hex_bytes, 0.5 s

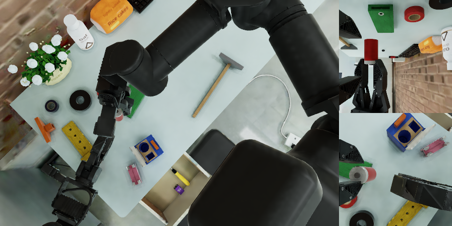R -167 832 149, -10 99 -13, -98 -8 17, 33. L -190 835 77, 39 16 91, 9 -99 14, 69. Camera 998, 0 99 17, 100 0 0

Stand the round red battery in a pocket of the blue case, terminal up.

8C56FE81A7B5743A76FFF59E7495CF9918308F39E4
